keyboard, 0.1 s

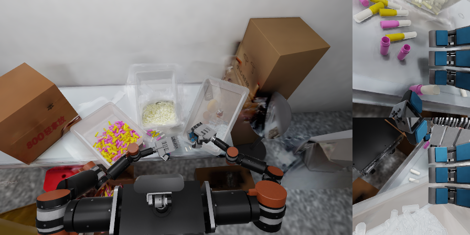R 126 1207 552, -18 95 -27, 18 -24 -95, 15, tips -99 -71 132, -89 -96 125, -64 -113 122, -38 -127 117. L -30 1336 551, -11 94 31, 63 -18 76, 25, tips -101 69 133, -93 106 130, -66 119 127, -38 131 119. Camera 1370, 1 84 53, 100 -1 0

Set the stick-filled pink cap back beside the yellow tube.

R> z2 L> d1 f2 w1 z3
